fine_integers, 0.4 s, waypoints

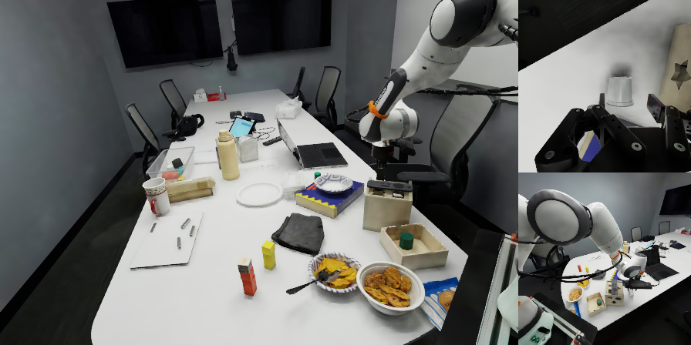R 472 -429 76, 0 1 -100, -35 94 1, 62. Camera 109 562 630, 66 -62 -43, -72 -69 -10
47242,-42933,7562,5586,-30894,-120,6190

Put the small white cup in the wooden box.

47241,-43089,2597,5646,-30864,0,6161
